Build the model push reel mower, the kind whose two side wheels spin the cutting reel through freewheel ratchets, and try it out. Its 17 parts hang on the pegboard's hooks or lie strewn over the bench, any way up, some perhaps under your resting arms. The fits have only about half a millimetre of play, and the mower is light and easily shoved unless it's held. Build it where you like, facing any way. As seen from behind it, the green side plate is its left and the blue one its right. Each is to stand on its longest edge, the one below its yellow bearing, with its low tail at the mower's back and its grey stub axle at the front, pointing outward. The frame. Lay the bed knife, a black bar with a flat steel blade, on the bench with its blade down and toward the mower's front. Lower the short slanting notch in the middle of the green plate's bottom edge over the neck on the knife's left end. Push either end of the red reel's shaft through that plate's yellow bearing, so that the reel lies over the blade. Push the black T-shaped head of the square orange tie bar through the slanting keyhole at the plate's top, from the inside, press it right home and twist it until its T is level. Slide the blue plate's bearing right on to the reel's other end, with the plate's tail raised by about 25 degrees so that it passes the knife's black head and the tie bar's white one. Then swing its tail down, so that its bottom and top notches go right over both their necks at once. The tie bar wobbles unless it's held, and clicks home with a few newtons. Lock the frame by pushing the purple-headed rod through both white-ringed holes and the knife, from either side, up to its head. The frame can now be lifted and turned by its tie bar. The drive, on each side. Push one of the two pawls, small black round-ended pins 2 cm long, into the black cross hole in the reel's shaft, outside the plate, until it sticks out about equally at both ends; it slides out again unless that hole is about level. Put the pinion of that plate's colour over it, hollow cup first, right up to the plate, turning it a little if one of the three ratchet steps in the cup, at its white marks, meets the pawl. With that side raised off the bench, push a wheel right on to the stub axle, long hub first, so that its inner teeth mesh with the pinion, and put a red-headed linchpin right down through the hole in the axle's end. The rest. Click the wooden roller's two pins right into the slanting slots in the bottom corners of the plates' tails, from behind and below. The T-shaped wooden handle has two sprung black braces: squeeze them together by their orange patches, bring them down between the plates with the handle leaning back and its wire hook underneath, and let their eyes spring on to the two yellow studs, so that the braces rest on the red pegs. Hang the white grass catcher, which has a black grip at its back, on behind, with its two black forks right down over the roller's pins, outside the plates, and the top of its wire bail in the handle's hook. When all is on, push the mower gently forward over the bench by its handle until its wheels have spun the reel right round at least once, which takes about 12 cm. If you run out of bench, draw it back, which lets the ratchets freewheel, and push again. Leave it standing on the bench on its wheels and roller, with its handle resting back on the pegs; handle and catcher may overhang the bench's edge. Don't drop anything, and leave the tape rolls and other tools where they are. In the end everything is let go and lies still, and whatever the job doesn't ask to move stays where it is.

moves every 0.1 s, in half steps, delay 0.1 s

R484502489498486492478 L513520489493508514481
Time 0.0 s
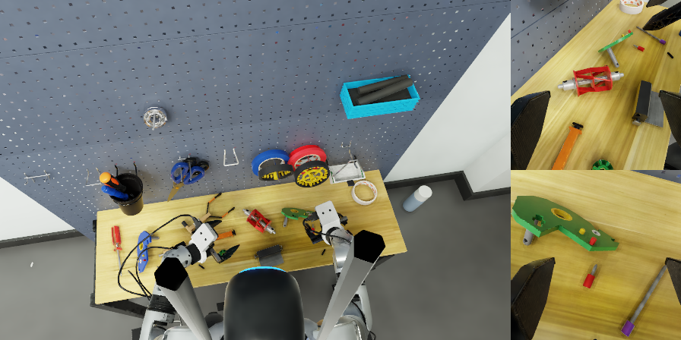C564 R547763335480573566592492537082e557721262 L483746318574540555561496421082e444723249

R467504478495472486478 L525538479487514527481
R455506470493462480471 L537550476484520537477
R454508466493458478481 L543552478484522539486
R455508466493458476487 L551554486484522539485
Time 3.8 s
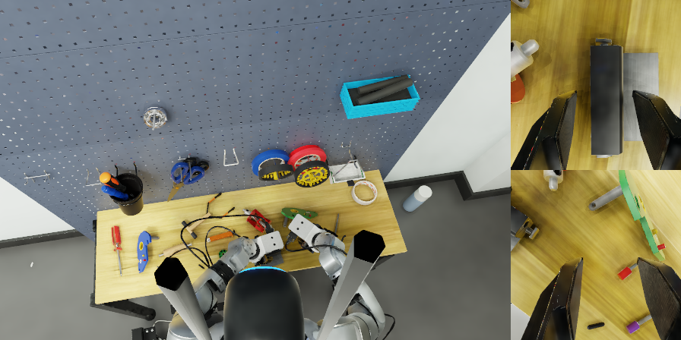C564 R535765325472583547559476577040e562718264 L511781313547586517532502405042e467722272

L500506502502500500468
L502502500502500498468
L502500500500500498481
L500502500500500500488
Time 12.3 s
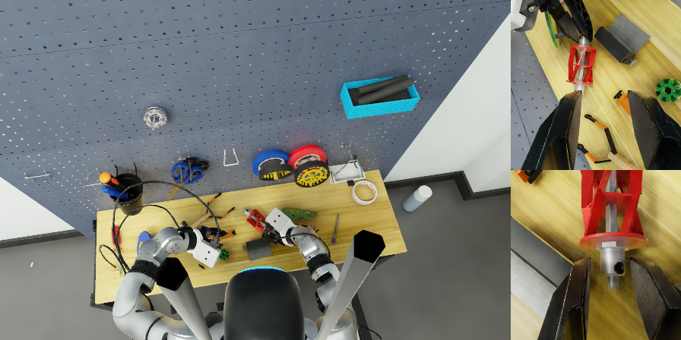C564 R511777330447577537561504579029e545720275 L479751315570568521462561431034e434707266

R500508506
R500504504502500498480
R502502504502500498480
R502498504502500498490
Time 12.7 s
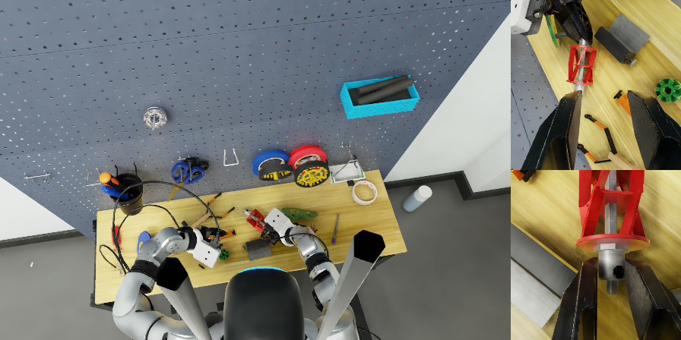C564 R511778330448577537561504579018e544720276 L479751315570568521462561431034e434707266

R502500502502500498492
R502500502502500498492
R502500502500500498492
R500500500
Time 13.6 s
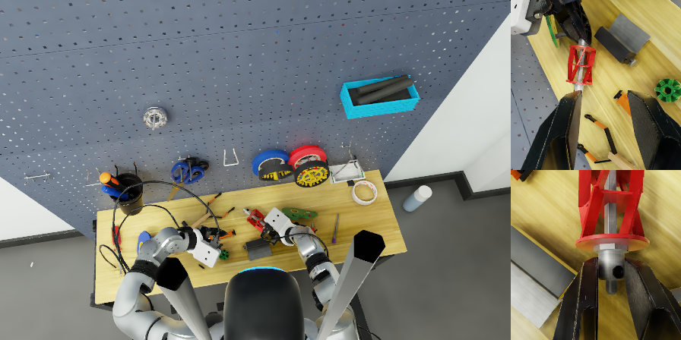C564 R511778331449577538562502579018e545720275 L479751315570568521462561431034e434707266

R487432481489488514490
R478432461479482525490
R472440449473478531490
R472446447470478533490
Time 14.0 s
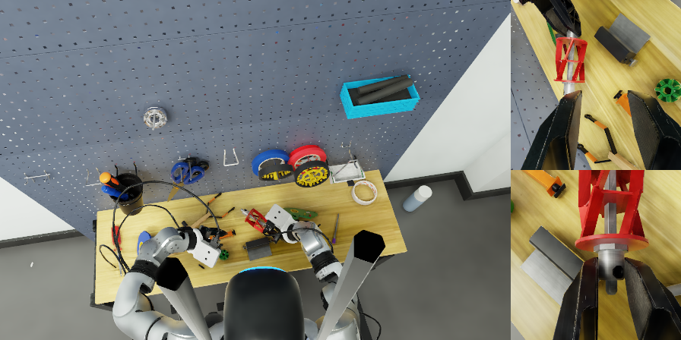C564 R509768327441576528555512583018e549719275 L479751315570568521462561431034e434707266

R472456447470478533490
R476464451470480533490
R481474469481486523490
R485482473483488521490
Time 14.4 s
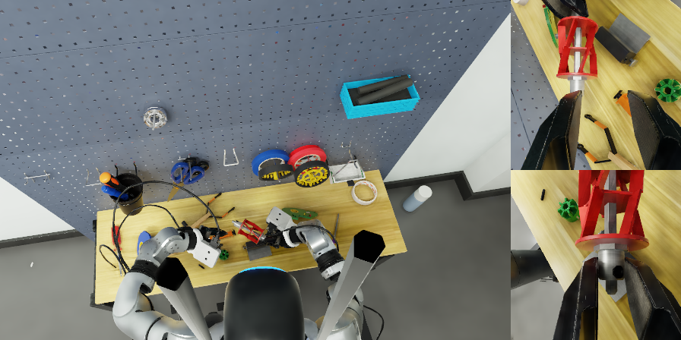C564 R505762318426567506540535585018e552718275 L479751315570568521462561431034e434707266

R487488471485488519490
R487488471483488521490
R491490484489492516490
R493494486491494514490
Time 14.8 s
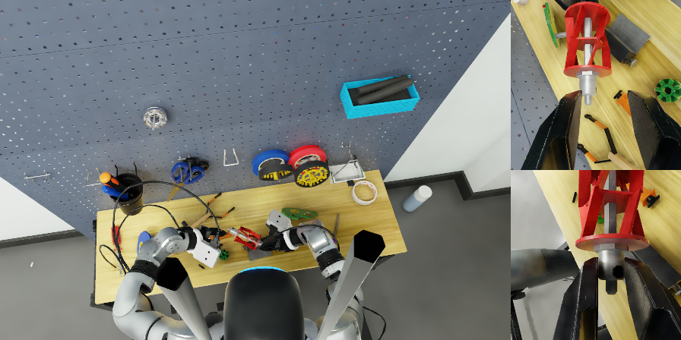C564 R503760313420560495530547583018e552718275 L479751315570568521462561431034e434707266

R491494486491492514490
R489494483491492514490
R489494485491492514490
R491494486491494514490
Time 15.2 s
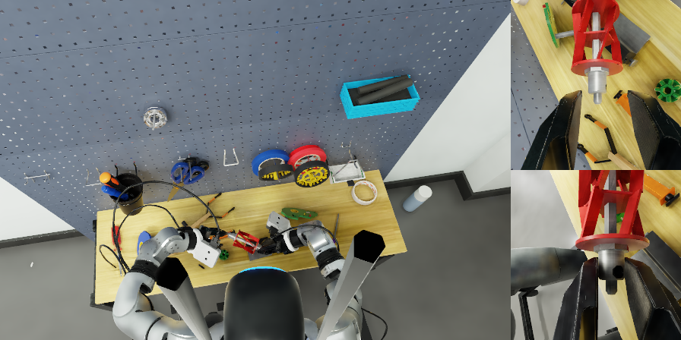C564 R501760310417555488523553582018e551718276 L479751315570568521462561431034e434707266

R491496486489494514490
R494494490494496510490
R494494496498498506490
R498494500
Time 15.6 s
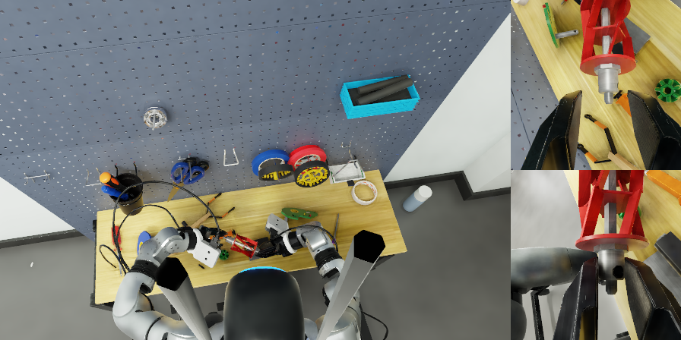C564 R500760308415550483518558580018e550718276 L479751315570568521462561431034e434707266

R500494502
R500494502
R500494502
R500496502
hold
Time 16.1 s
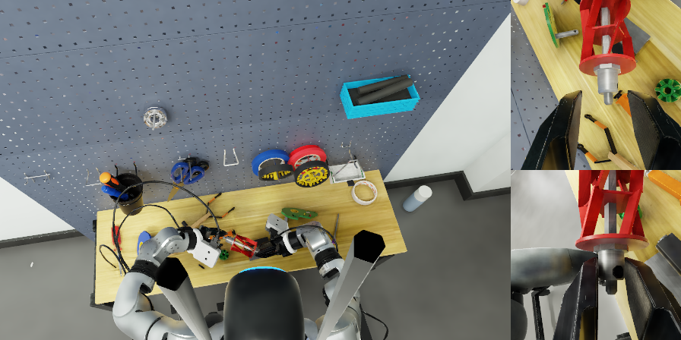C564 R500759308415549483517558580018e550718276 L479751315570568521462561431034e434707266

hold
hold
hold
L506510502504500498500
L512516503506500496500
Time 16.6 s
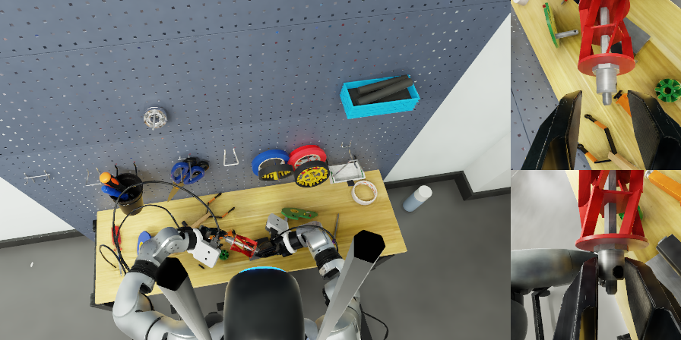C564 R500759308414549483517558580018e550718276 L479751315570568522462562431034e434708266

L514522503506502498500
L508518498
L506516498
L510512500
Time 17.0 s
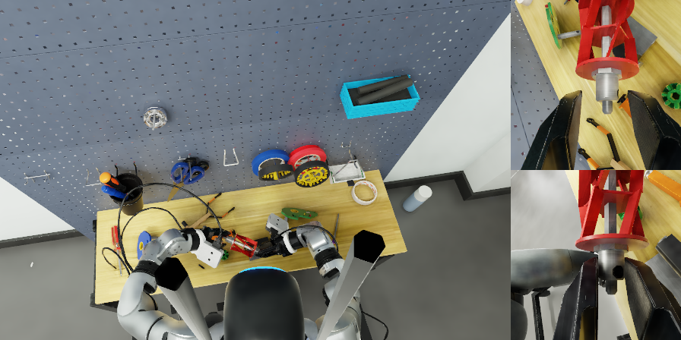C564 R500759308414549483517558580018e550718277 L481754316572566524463564432034e436709267

L514514501502502500500
L512514503
L508512500
L506510498
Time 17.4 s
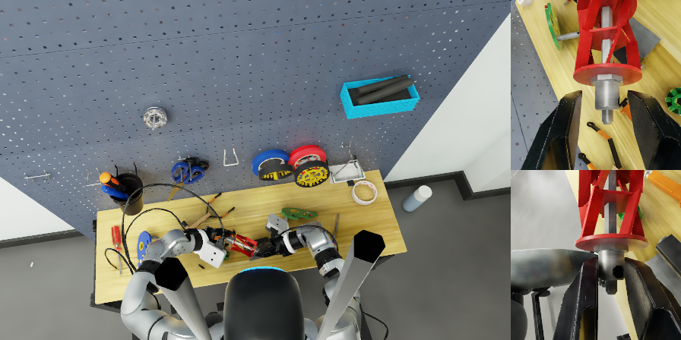C564 R500759308414549483517558580018e550718277 L483755316572565524464565433034e437711267

L506506498
L506506498500502502474
L504504500500502502474
L502504500500502502486
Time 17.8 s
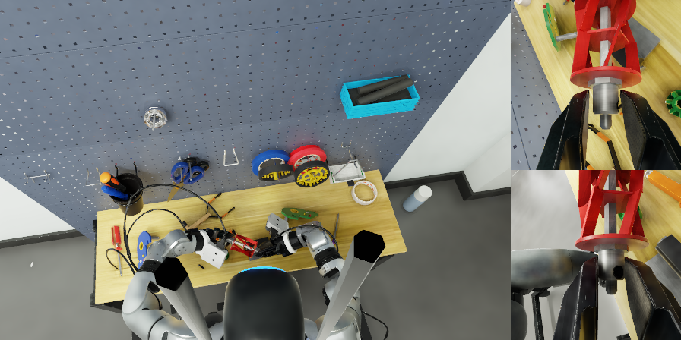C564 R500759308414549483517558580018e550718277 L483756316572565524464565433020e437711268

L502504498500502502491
L502504498500502502491
L502502498500502502491
hold
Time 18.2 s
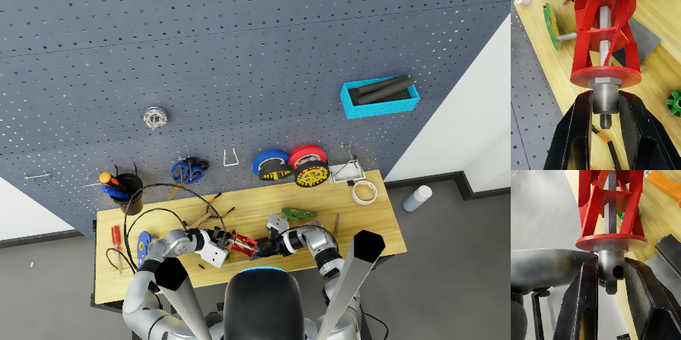C564 R500759308414549483517558580018e550717277 L484756317572565524463565433018e438711268

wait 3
R498500498500500502514
R498500498500500502513
R498500498500500500510
L502496502
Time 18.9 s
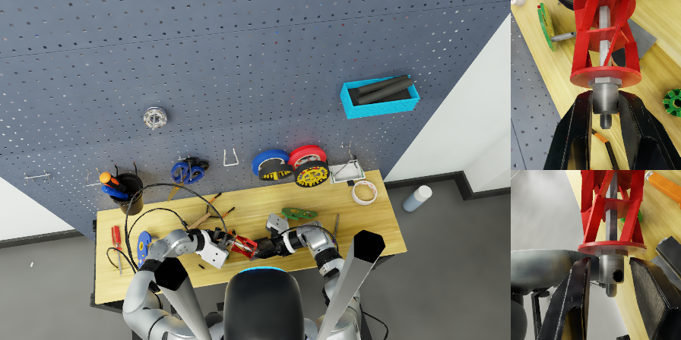C564 R500759308414548483517558580029e550718277 L483757316571567523462564433018e438711268

L502496502
R502504500 L500496502
hold
hold
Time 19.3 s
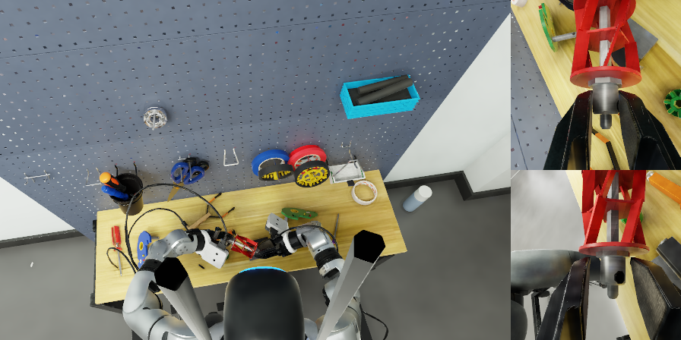C564 R500759308414548483517558580030e550718276 L484757316571566523462564433018e438711268

hold
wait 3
R526488505 L496510490492486496490
R550474510502500498500 L495520478482474495490
R555476521513500487500 L497522474478466493490
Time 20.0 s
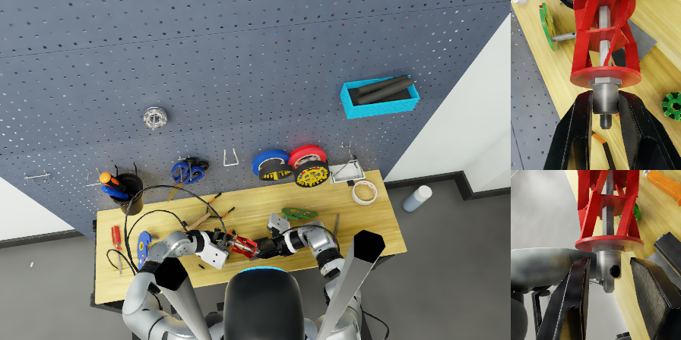C564 R503759308415550483518558580030e551717276 L483758315571566524466563430018e437712266

R541482524521498477500 L497518476476466493490
R533494528527498469500 L497520476476466493490
R535502530530500463500 L495520476476466493490
R531504529530500463500 L495522474474466495490
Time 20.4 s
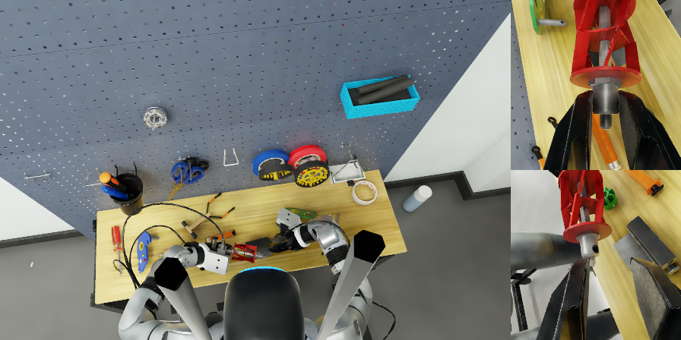C564 R511756313424564491526543587030e557714276 L482763309568567530488551415018e436714257

R531504529530500463500 L497522474474466493490
R527504527530500463500 L499522472474466493490
R525502527532500463500 L501524470474466493490
R521500527532500461500 L501524470476466493490
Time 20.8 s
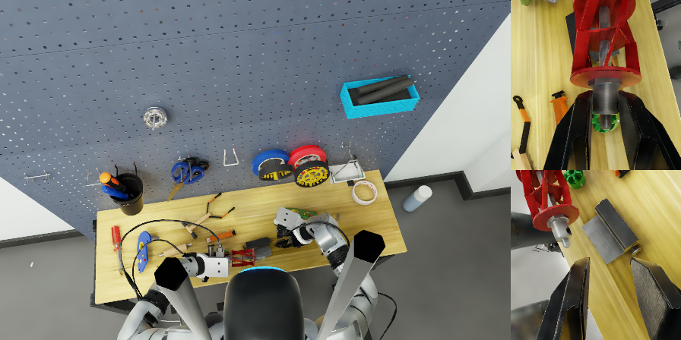C564 R515758317440580503532521592030e558713276 L481767304564569533509536407018e436716251

R517502525532500461500 L499524470476466493490
R515502523530502461500 L501514480484480495490
R513502525532502461500 L502506490492492498490
R511502525532500463500 L506502496
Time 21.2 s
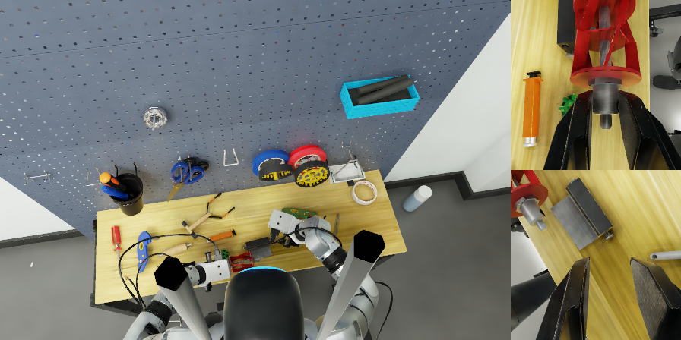C564 R517759320456589515534501594030e558713277 L481770301561571535523527406018e436717247

R513504527532500463500 L506502494
R515506529532500463500 L506502494
R517506533534500461500 L504502494
R520510535534500461500 L504502494
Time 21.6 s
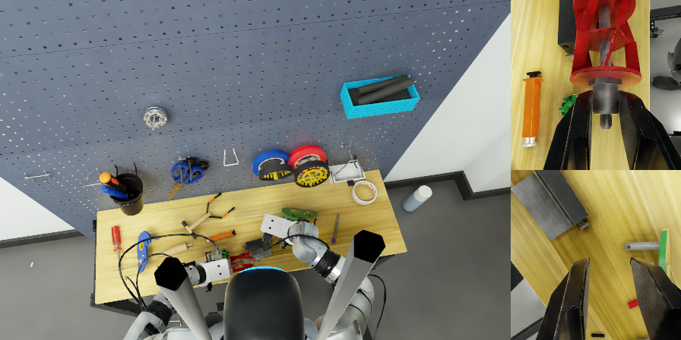C564 R519761323476592530532478592030e555714278 L481770301561571536524526407018e437717247

R522510539534500461500 L504500494
R526512539530502463500 L502502494
R522510537527502469500 L502502496
R523508533523502473500 L500502496
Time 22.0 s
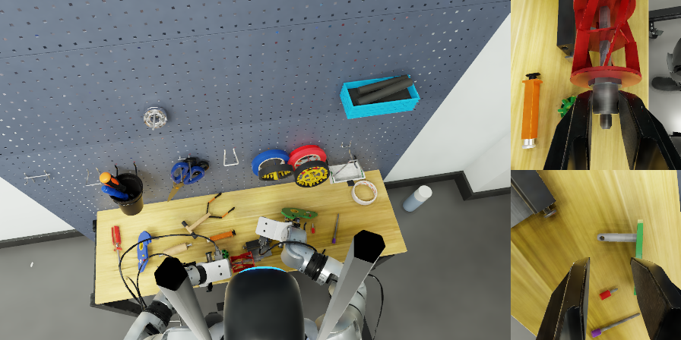C564 R521764328494589546524457587030e551715279 L481769301561571535524526406018e437717247

R515502525515500483500
R515500521513500485500
R511498521515500487500
R509500522517500485500
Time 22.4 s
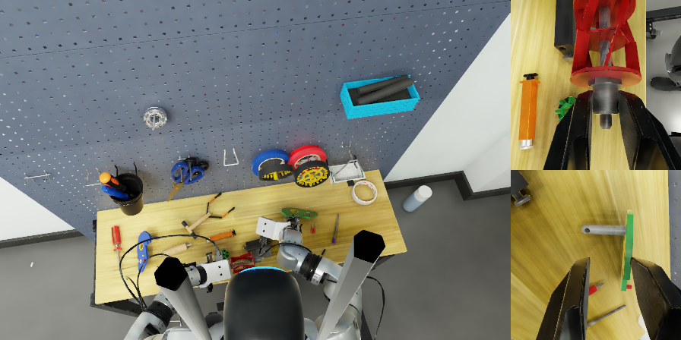C564 R524766331504585552520448583030e549716279 L482770300562571535524525406018e437717247

R509500522515498485500
R513502523515498485500
R509498518513498489500
R503494514508498492500
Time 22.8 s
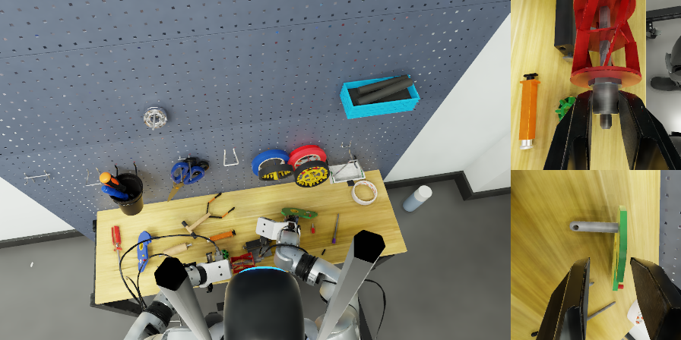C564 R525767334510581558516441580030e547717279 L482770300562571535524526406018e437717247

R502494508504498496500
R502494508
R500494508
R502494508
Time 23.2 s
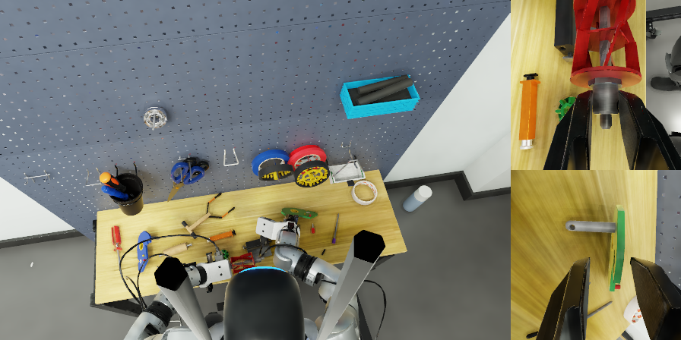C564 R526767334511580559514440579030e546717279 L482770300562571535523526406018e437717247

R502494506
R500496504
R500496502
hold
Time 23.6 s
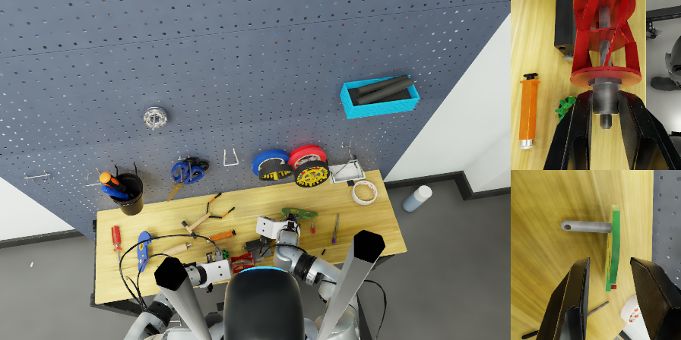C564 R526767335511579560514439578030e546717279 L481770300562571535523526406018e437717247

hold
hold
hold
R502508510504504500500
R503514518508506500500
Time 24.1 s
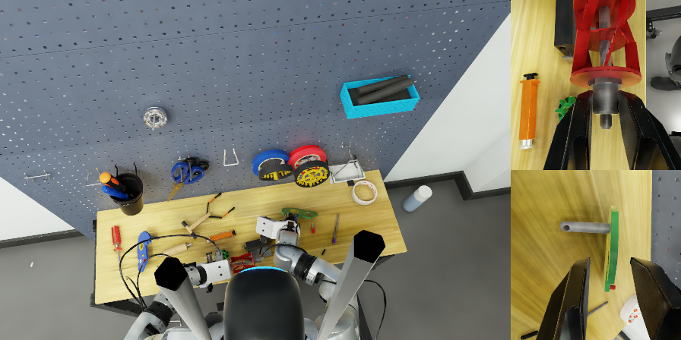C564 R526766335511579560514439578030e546717279 L481770300562571535523526406018e437717247

R511518523508508498500
R507516512504504500500
R506516508
R502514508
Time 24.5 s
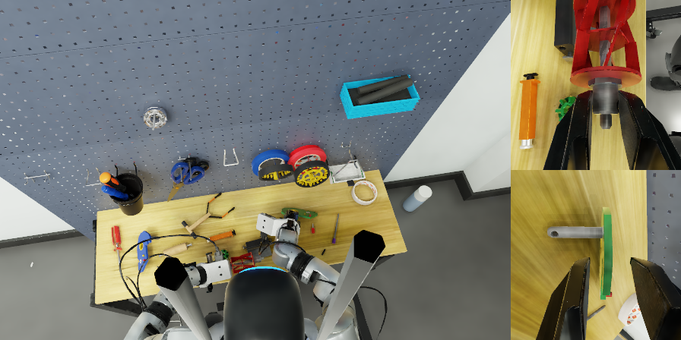C564 R527768339513576563515435575030e543718279 L481770300562571535523526406018e437717247

R500518508
R498516508500502502500
R500514506
R498510504
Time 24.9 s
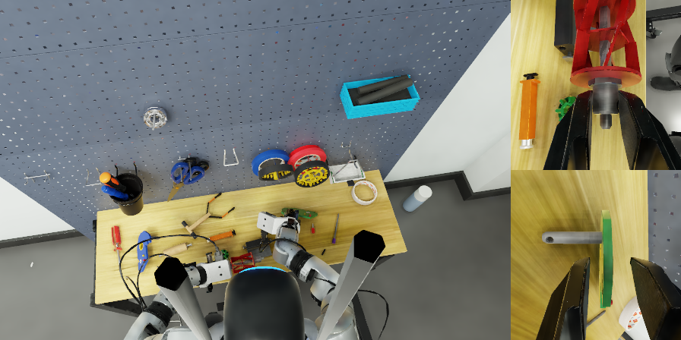C564 R527770340514576563516435574030e541717280 L481770300562571535523526406018e437717247

R500508504
R496508500500500500471
R496506498500500500471
R496504498498500502485
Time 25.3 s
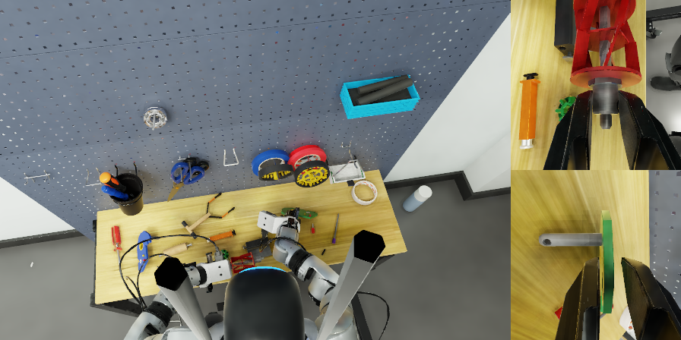C564 R527771341514576564516435574011e540717280 L481770300562571535523526406018e437717247

R498504498
R498504498
hold
hold
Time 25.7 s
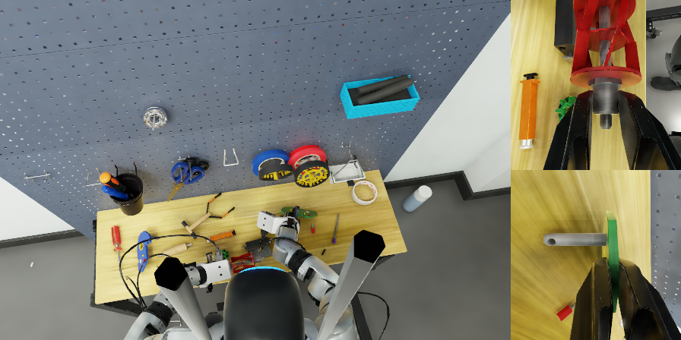C564 R527772341514576563516435574006e540717280 L481770300562571535523526406018e437717247

hold
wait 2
R498482494498490496496 L500504500501498488490
R494464490494482494496 L502510500503498476490
R483460483492468490496 L502512502503496468490
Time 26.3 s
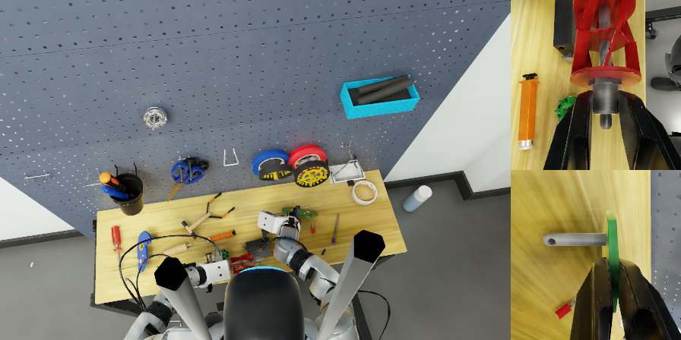C564 R527770341513577562514436576006e542717280 L481770300563569535524525406018e437717247

R479470479491460488496 L502508502504494464490
R479476477491456488496 L502506506506494464490
R477478477491456488496 L500506506506494464490
R475480477491454488496 L498504502503496476490
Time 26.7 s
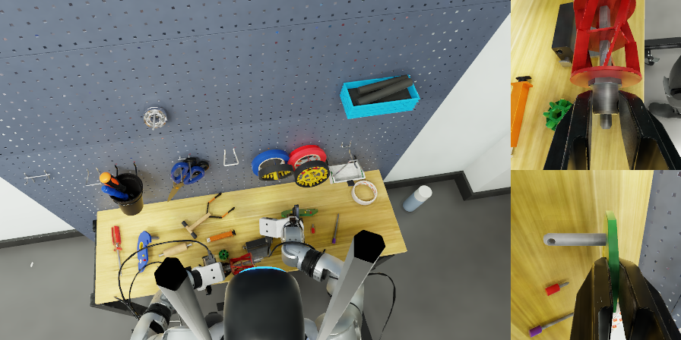C564 R527766337505581559493442581006e550713281 L482773300575555537530522407018e440720248

R481480477491456488496 L498500500501498488490
R479482475489456487496 L500496502
R481482475489456487496 L502496504
R485484477489456487496 L502496504
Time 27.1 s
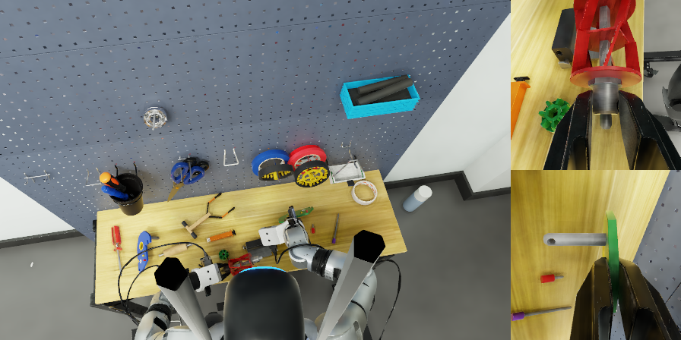C564 R524763333497585553467449580006e556708283 L482773299578550538532520408018e442721250

R487484477489456487496 L502496506
R485486477489456487496 L502496504
R485488477491458488496
R485490477491458488496
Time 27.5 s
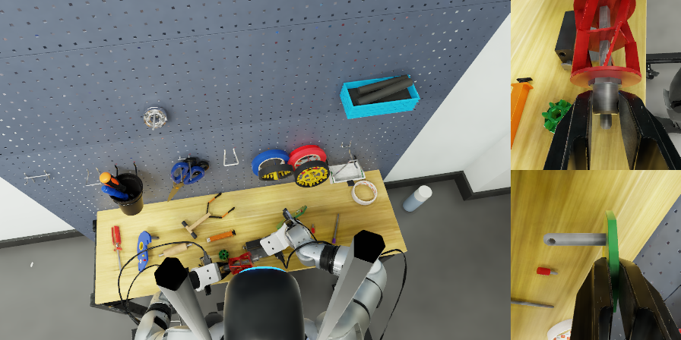C564 R522760328490589544443459571006e560702285 L482773300578549539533520408018e442721250

R489488479491458486496
R489488479489456485496
R491492478489458485496
R491494478489458487496
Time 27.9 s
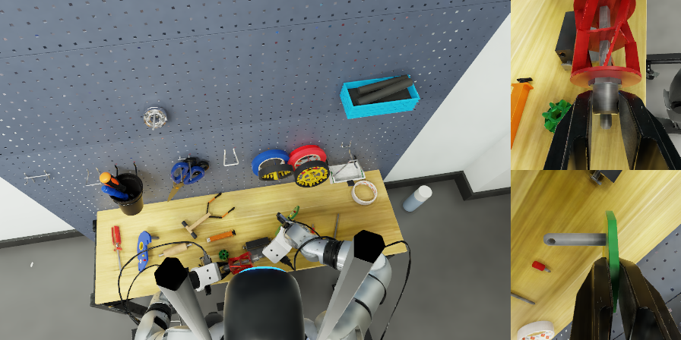C564 R520759324487593535423469556006e561698286 L482773300578549539533520408018e442722250

R493496478489460487495
R495496482489460487496
R495498480489460485496
R495498482489460485496
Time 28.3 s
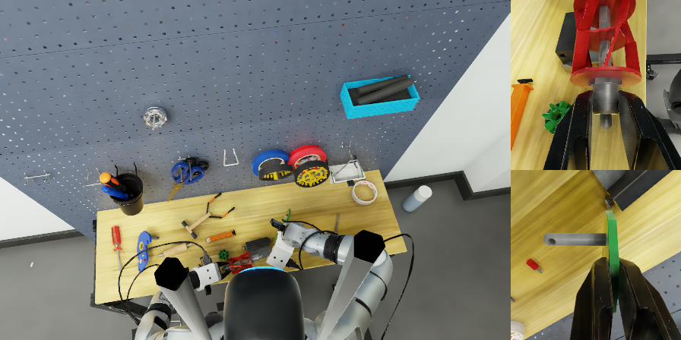C564 R518758320487596524409478536006e560694288 L482773300578549539533520408018e442722250

R495498480489460485496
R493500480489458487496
R493502480489458485496
R493502482489460485496
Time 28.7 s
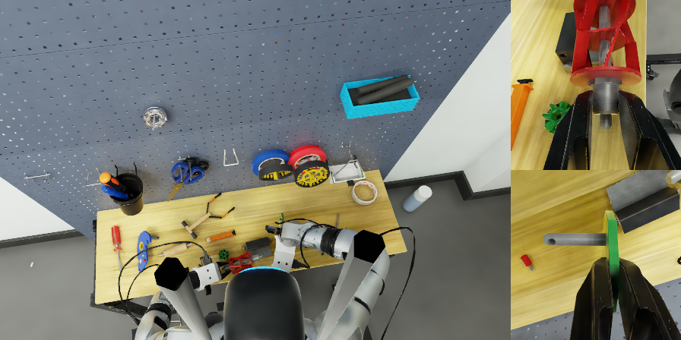C564 R517758315490599513401489510006e557691291 L482773300578549539533520408018e442722250

R495504482489460485496
R497504482489462487496
R497504484491464488496
R496502490494474492496
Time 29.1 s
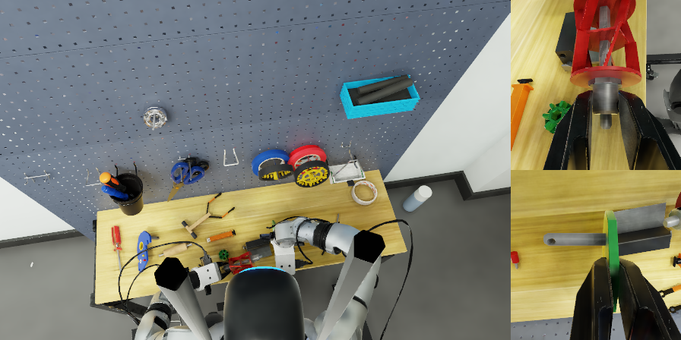C564 R516759311497600504401497485006e553690293 L482773300578549539533520408018e442722250

R496504496496484496495
R496508500498490496496
R494510500498490498495
R494512502498490498496
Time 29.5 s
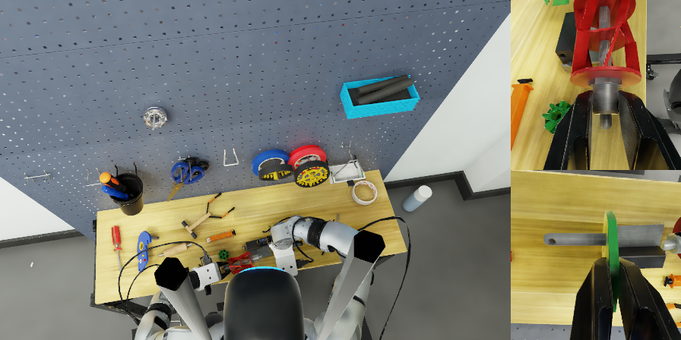C564 R515761309499600501403500475006e550691294 L482773300578549539533520408018e442722250

R498508504
R496504504
R498498506
R498498506
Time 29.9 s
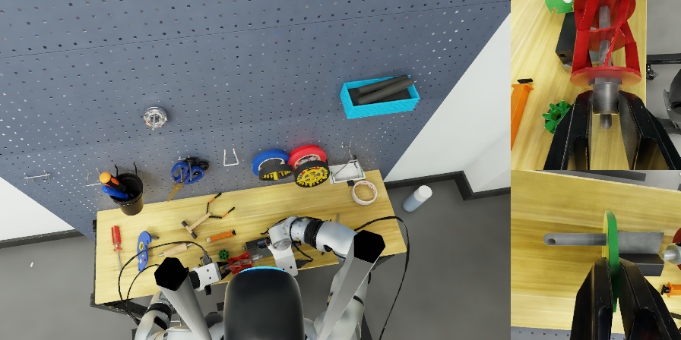C564 R515762309500600500404500472006e549691295 L482773300578549539533520408018e442722250

R498498506
R498498506
R496498504
R496498504
R496498504
hold
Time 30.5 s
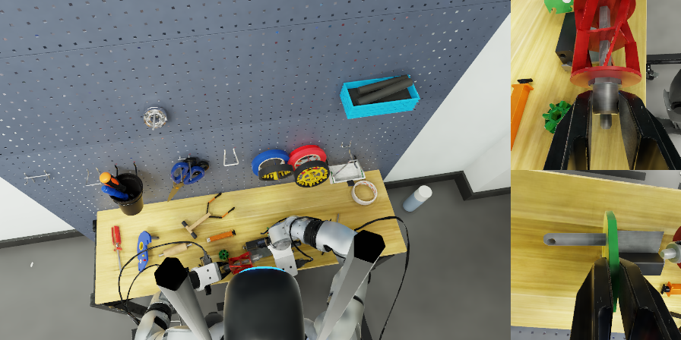C564 R515762309500600500404500473006e549692295 L482773300578549539533520408018e442722250

hold
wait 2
R498504502496502498496
R496508504494504498495
R498512502494506498496
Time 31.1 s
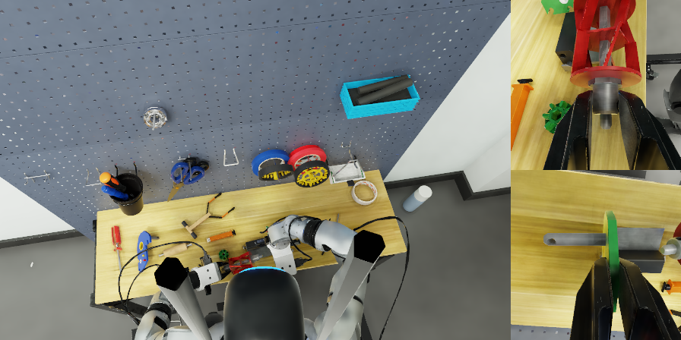C564 R515762310500600500404500473006e548692295 L482773300578549539533520408018e442722250

R500516496494504498496
R504512496
R504508494
R506506492
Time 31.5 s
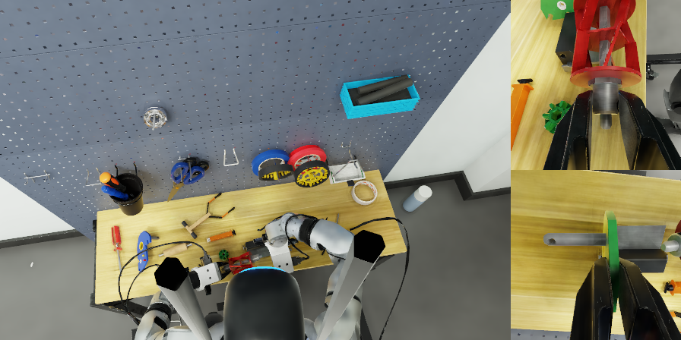C564 R514763311501600499403501475006e546693295 L482773300578549539533520408018e442722250

R504506492
R504506492
R504504492
R504504494
R502502496
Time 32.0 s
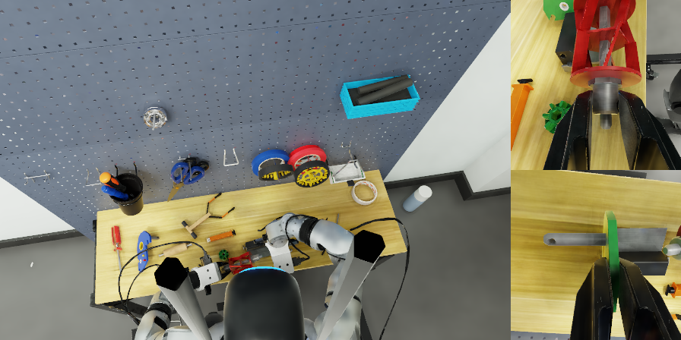C564 R514764311501600498403501475006e546693295 L482773300578549539533520408018e442722250

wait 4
R500502500
R498502500502498500496
R498502500
R496504500
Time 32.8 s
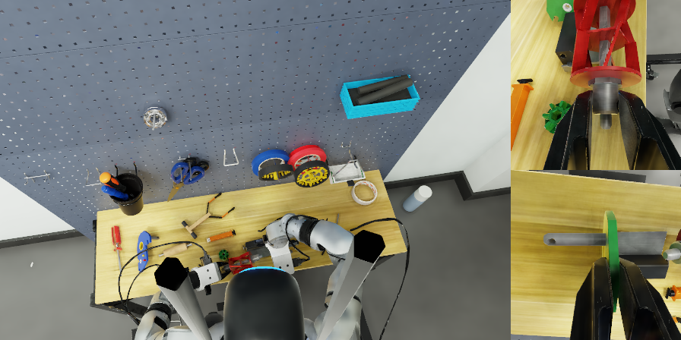C564 R514764310501600497403501475006e546693295 L482773300578549539533520408018e442722250

R498508500
R498510500
R498512502
R498512504
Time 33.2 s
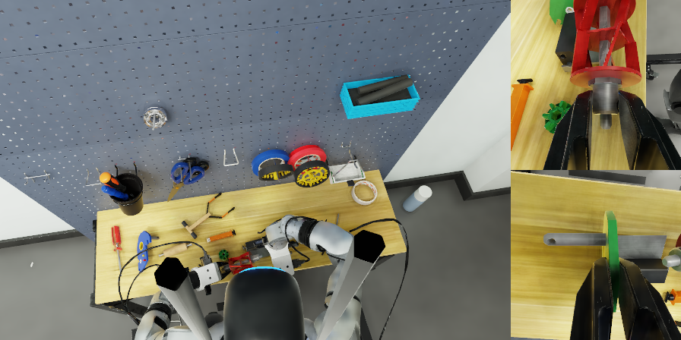C564 R514766309502600497403501474006e545694295 L482773300578549539533520408018e442722250

R498508504
R500504502
hold
hold
